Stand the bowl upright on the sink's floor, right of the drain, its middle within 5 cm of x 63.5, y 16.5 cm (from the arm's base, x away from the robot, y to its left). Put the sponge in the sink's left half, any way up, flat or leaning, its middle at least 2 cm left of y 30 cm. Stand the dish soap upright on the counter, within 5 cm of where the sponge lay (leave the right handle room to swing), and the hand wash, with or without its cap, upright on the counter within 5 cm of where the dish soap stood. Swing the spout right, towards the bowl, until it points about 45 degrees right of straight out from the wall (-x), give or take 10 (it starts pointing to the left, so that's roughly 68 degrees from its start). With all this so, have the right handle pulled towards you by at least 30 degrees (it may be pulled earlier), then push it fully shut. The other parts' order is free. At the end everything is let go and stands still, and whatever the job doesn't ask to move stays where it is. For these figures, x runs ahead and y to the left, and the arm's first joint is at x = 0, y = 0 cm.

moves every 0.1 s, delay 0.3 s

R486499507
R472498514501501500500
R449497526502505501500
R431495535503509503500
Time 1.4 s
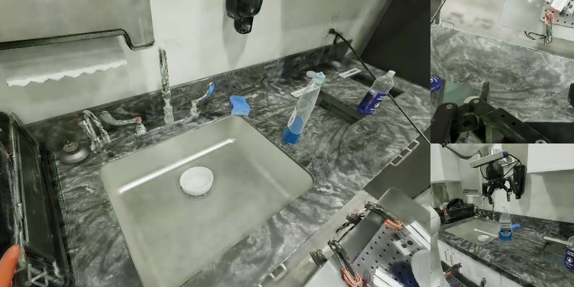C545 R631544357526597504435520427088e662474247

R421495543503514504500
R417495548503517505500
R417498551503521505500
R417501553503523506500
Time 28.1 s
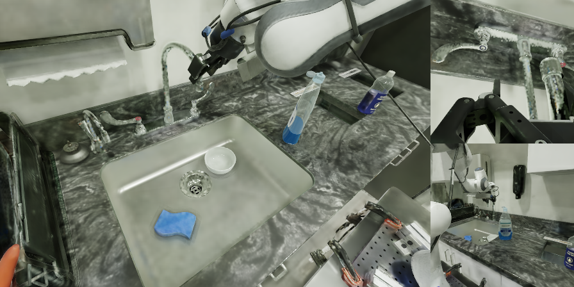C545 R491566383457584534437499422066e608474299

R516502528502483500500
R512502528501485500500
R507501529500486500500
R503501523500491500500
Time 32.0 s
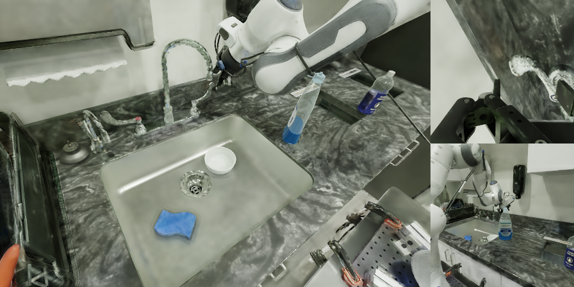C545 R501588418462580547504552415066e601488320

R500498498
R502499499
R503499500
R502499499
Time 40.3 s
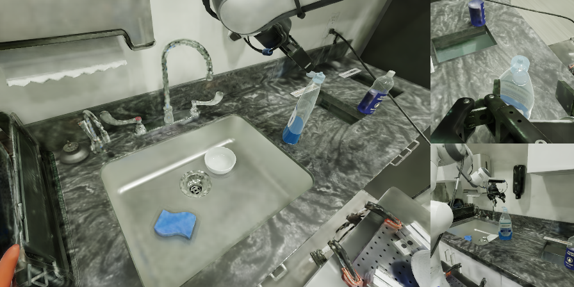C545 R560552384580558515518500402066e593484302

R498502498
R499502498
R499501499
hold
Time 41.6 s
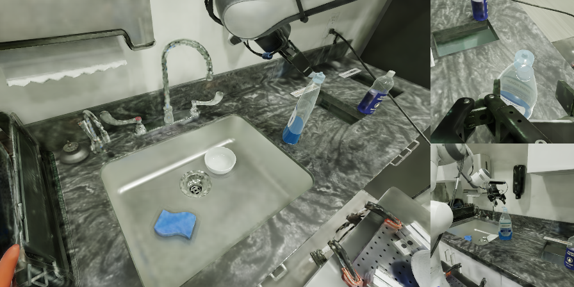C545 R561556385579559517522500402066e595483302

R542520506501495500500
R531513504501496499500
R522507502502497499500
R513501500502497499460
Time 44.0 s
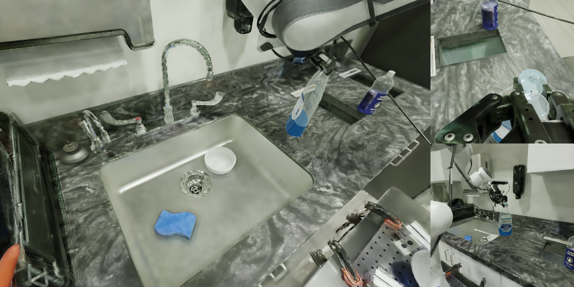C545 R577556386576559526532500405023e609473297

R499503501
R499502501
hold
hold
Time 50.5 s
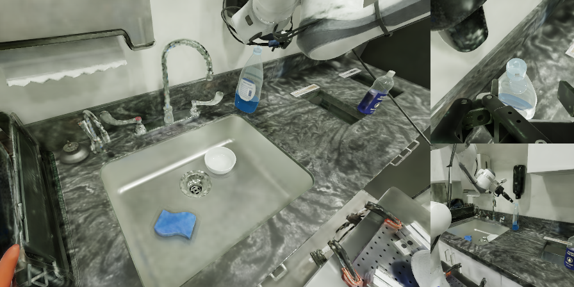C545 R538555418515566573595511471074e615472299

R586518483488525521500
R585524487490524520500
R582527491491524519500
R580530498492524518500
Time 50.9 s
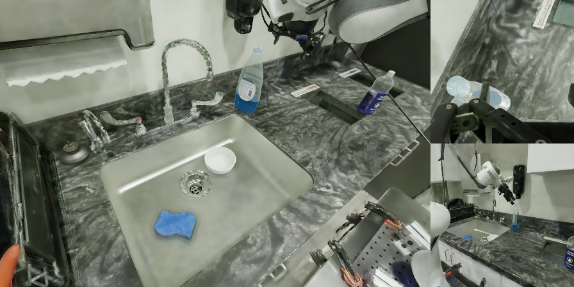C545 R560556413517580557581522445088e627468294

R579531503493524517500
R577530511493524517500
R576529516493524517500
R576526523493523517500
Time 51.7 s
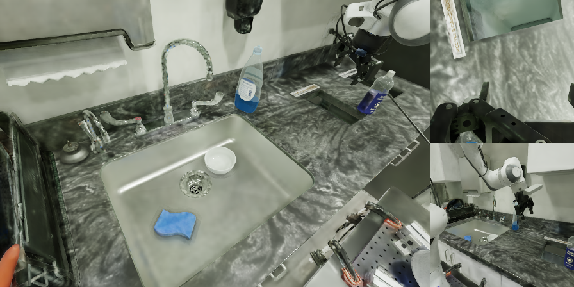C545 R612573413509595530534525409088e642466291

R583495550491519511500
R583484549489516510500
R582477548489514509500
R580469545489511508500
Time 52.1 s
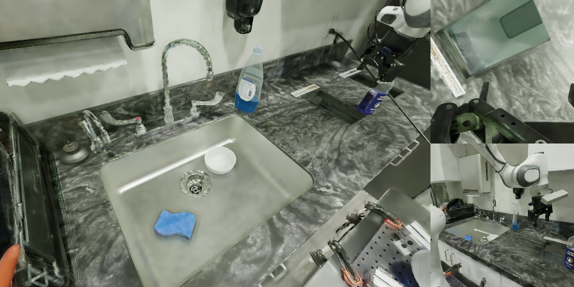C545 R635577419496598520507520402088e641467297

R577466541489509507500
R564471535490506505500
R553477531492503503500
R534490525494501500500
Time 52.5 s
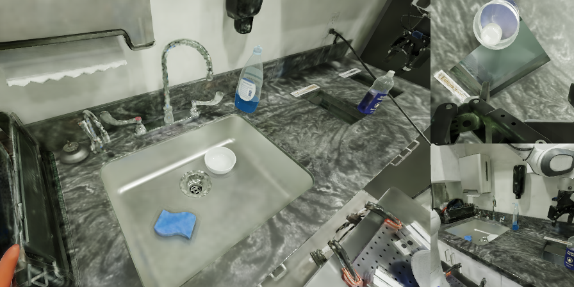C545 R661567428482598509488507401088e639472311

R519499521496500498500
R509504517497499496500
R505504514498499496500
R505503511498500497500
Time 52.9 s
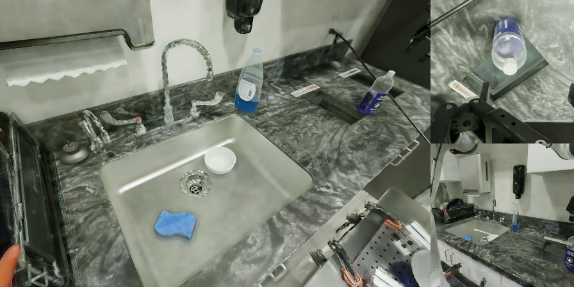C545 R673561432476597505484502401088e640476320

R506502509499500497500
R507501508
R506501506
R505500503
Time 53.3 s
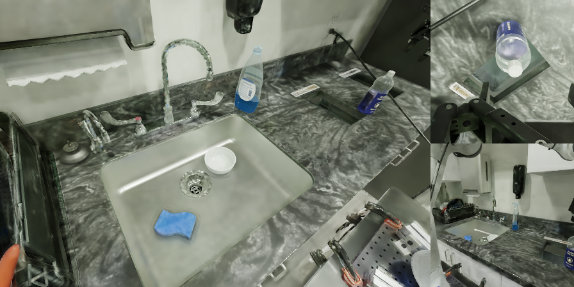C545 R673561434478597504485500401088e640478323

R503499501
hold
hold
R499499499
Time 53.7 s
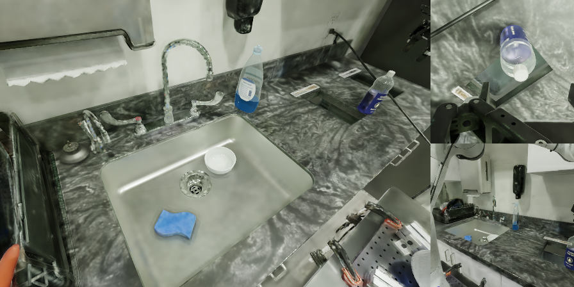C545 R674562436480598503485500401088e640480326

R498500499
R498500499
R498500499
R498500499
R498500499
R498500498
R496515499
R494530499
R492547500
R491560504
R491561505
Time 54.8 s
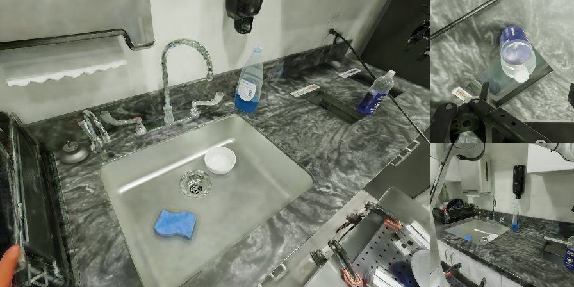C545 R675563436479598503485500401088e639480326

R492557505
R494548505502498499500
R495541505503498499500
R498528505503498499500
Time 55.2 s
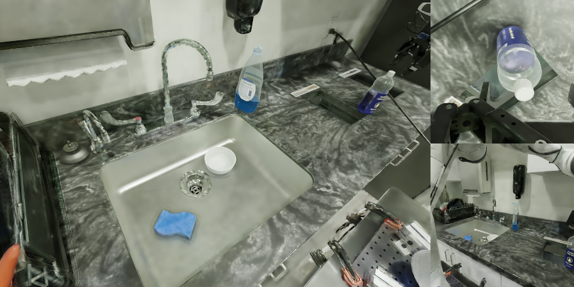C545 R671580435478598501483497401088e638483329

R500517504503498499500
R502509504504498499460
R503505504504498499460
R503504503504498499460
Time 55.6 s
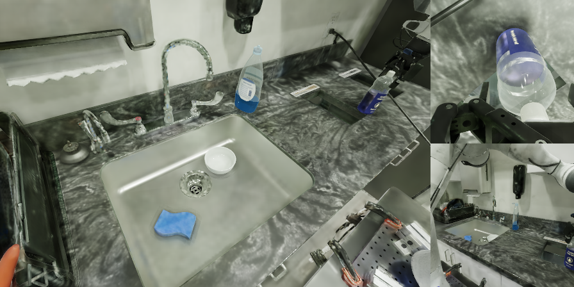C545 R669589436478598500483496402088e637485332

R502504503503498499460
R502498502503498499460
R502492502503498499460
R502482501502498499460
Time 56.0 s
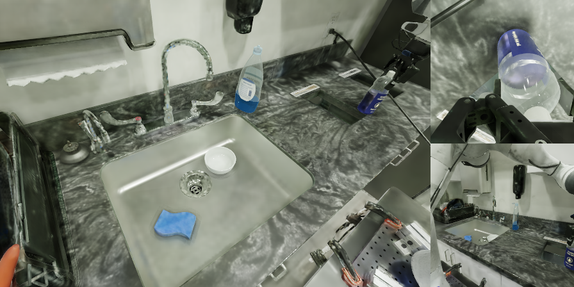C545 R669590436479598501483497401063e636485332

R502471500502499500460
R501472500
R501475499
R502480497
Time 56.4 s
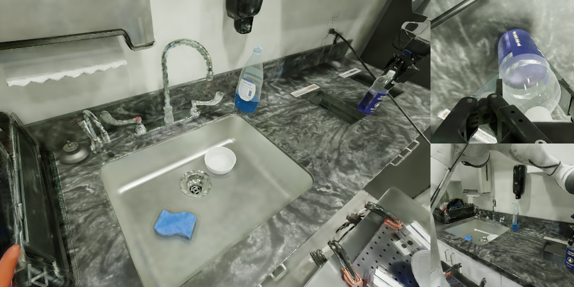C545 R669589437479598502484498401061e636485332

R502486496
R503488495
R502489495
R501489496
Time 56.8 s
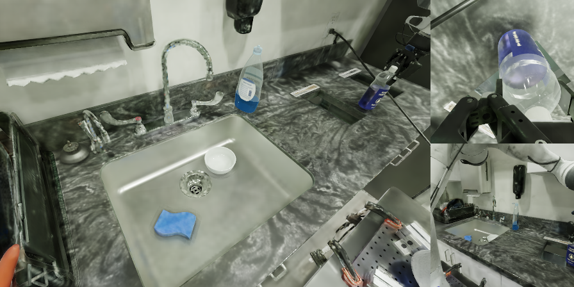C545 R669585438478598504484501401061e637484331

R500491497
R499494499
R499498500
hold
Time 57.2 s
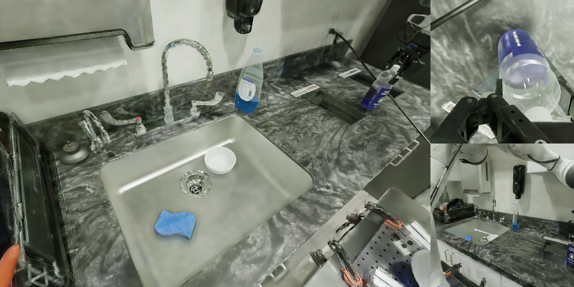C545 R670583437479598504485500401061e637483330

R499502501
R500502501
R501502501
R502501501
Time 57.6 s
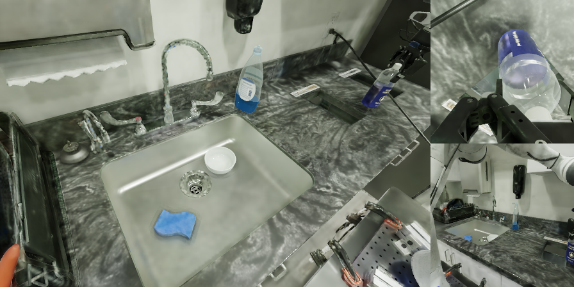C545 R670582436479598503485500401061e638482329

R502501501
R501501501
R501501502
R501501502
R490499496
R480497491
R459495480
R440493469
R425492459
R419493453503500501490
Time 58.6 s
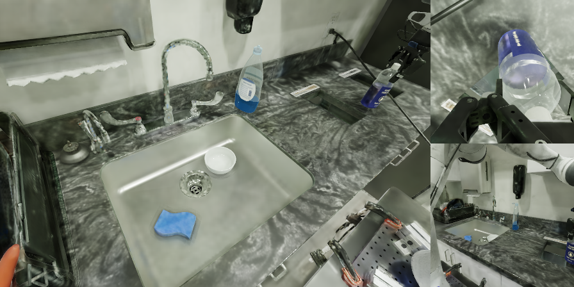C545 R668582436479598502485499401061e637482328

R417494448504500501490
R419496445504500502490
R421498444504500502490
R422500445504501502490
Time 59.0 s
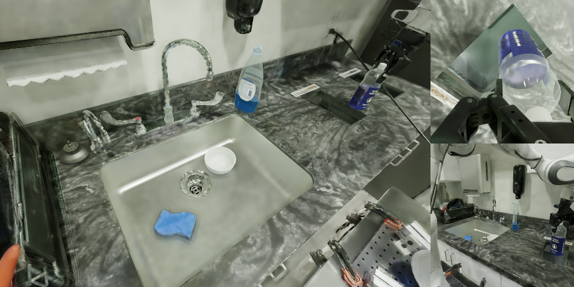C545 R648580428481598500485497401061e634476319

R423502447504501502490
R423502449504501502490
R423503450503500502490
R424503451503500502490
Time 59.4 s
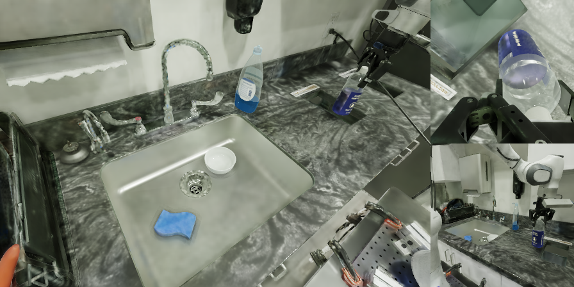C545 R624580416481598500485497401061e635469305

R425504453503501502490
R426505454504501502490
R433506458504501502490
R440506461503501502490
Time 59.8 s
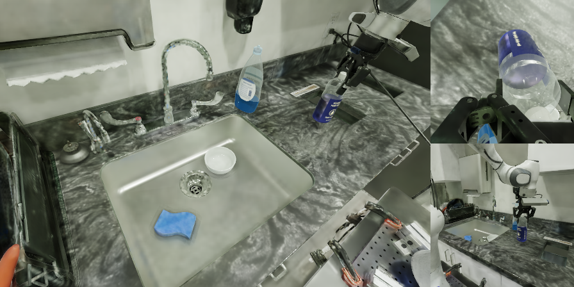C545 R600580403481598500486497401061e636467297

R458510470503501502490
R474513479503501501490
R489520488503501502490
R498526493502501502490
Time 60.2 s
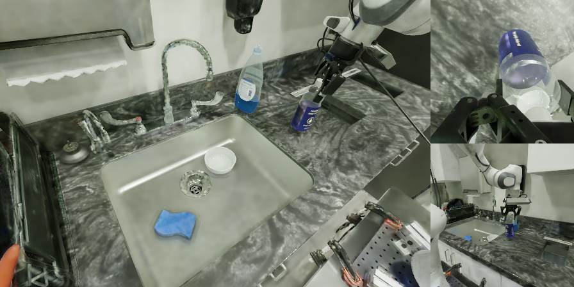C545 R576582390481598501486498401061e635466293

R500522496
R499517497
R498510498502500502490
R497506498502500503490
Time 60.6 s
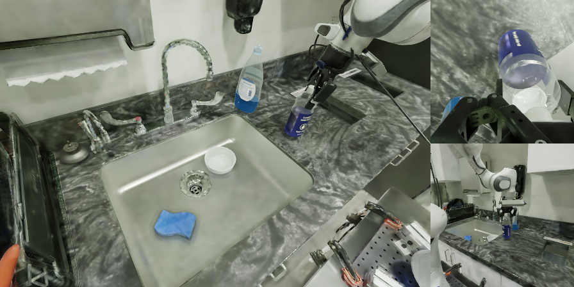C545 R574586388481598501485498401061e633466293

R497504498502500503490
R496504498502500503490
R497504497502499502490
R499503497
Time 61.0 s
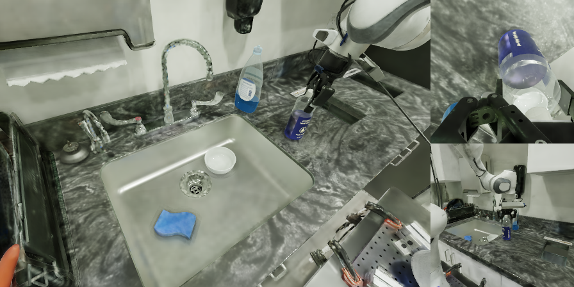C545 R574588388482598501484498401061e632467294

R500502498
hold
hold
hold
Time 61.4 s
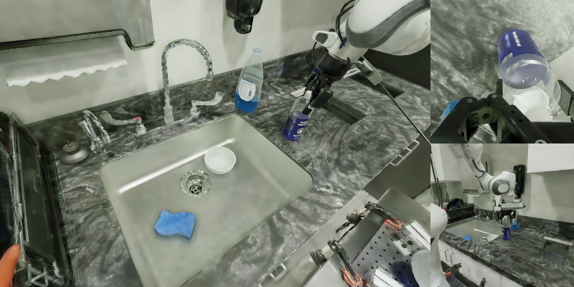C545 R573590388480598503485500401061e632467294

hold
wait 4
R501499499500500500527
R501498499500500500527
R504485499500500500527
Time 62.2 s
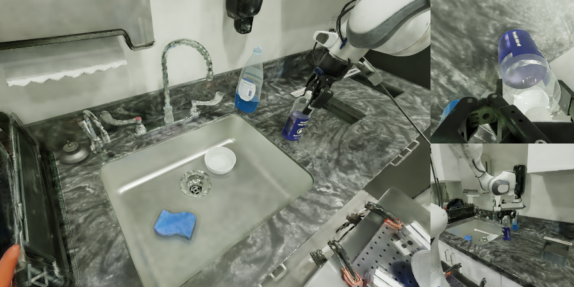C545 R573590388480598503485500401061e632467294

R507472498500500500519
R507466497500501500510
R508466496
R491478497501504501460
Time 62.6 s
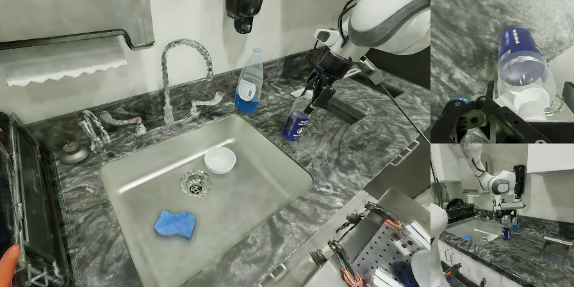C545 R573588388479598504485501401083e634466293

R475491500502506502460
R451506502504508503460
R431516505505509506460
R417523508506511508460
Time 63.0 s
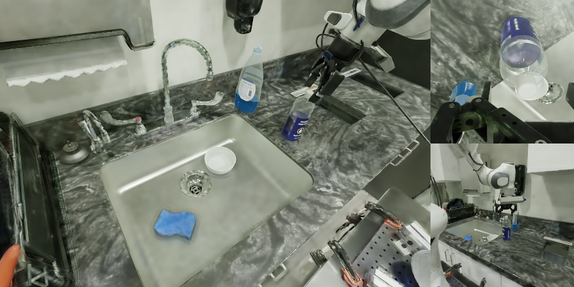C545 R572578388475596507484503401080e638465289

R413529513507513509460
R412531519510516510460
R411532524513519511465
R412535526514519509475
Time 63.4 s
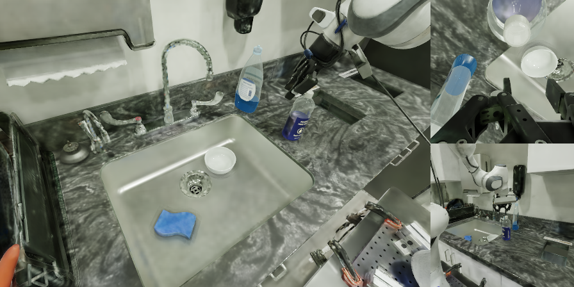C545 R550578388466592518475510404036e631467291

R413539526513518508485
R425539526511514505494
R438537527509510503500
R459529525506507501500
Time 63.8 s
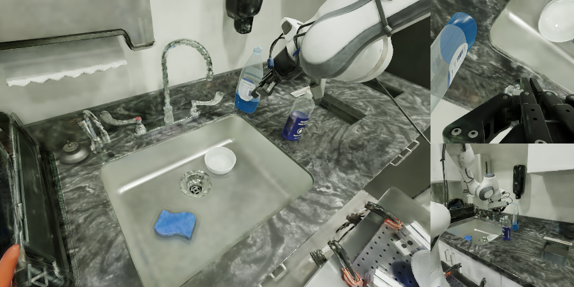C545 R529583392461585536459519411003e617470297

R476520521504504500500
R487514516
R492510511
R493510507
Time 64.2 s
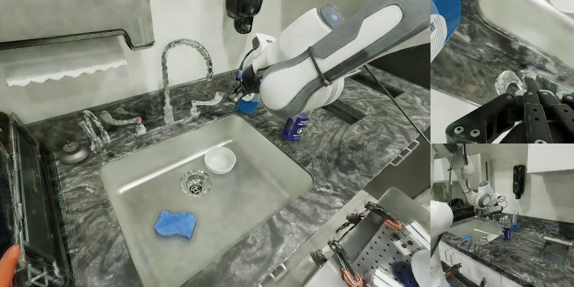C545 R513590395461579547449524417000e601478300

R493511504
R494512503
R496511502
R497507502
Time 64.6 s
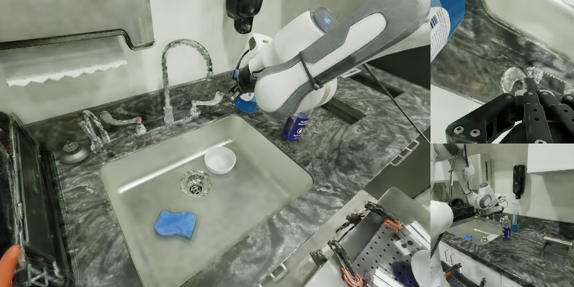C545 R512591398461578549448525418000e598481301

R499503501
hold
R501498499
R502498499
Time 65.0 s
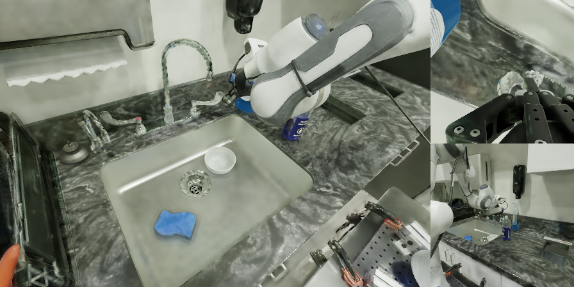C545 R511594399462578549448526418000e596482301

R502498498
R502498498
R502498498
R502499498
R502499498
R502499498
R498506503
R494514508
R488515516
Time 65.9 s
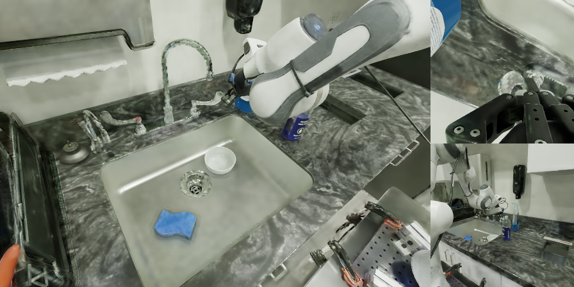C545 R510594399462578549448526419000e595483302

R482516523
R478514537
R475512547
R476511550
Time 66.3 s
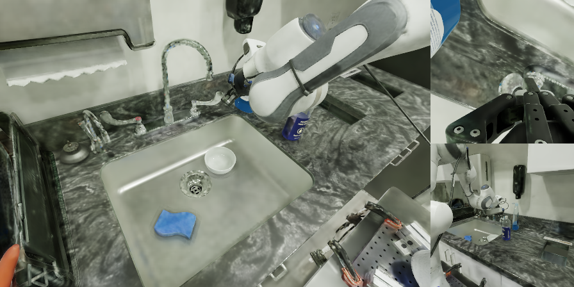C545 R510595401462579548448525418000e595484304

R478510548
R478509542
R478509537
R478509530
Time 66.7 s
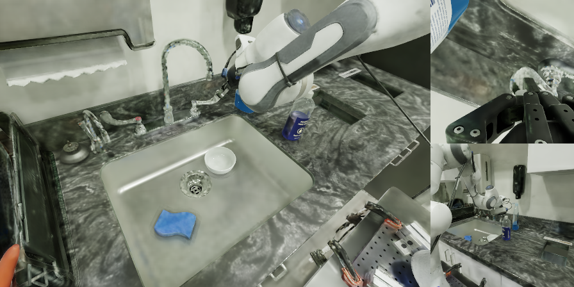C545 R506596411463580548448524418000e592488309

R480509525
R481509521
R482509519
R483509517
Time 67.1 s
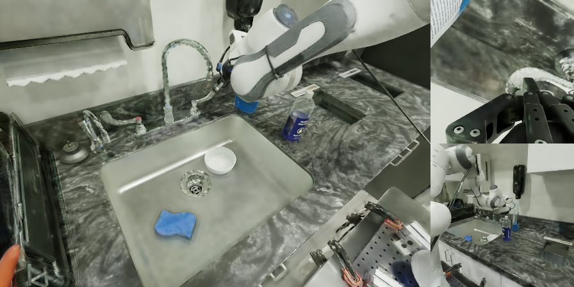C545 R503596419463580548448524418000e590493313

R483509516
R486509514
R488509512
R490509510
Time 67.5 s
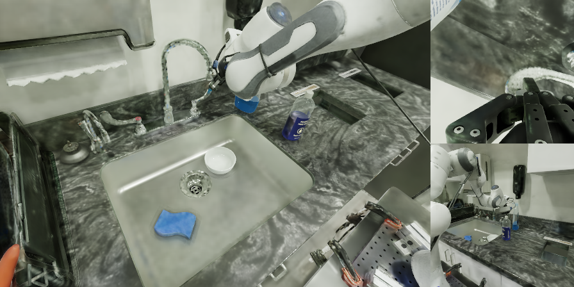C545 R500596422463580548448524418000e589495315

R491509508
R492509507
R492509507
R493508506
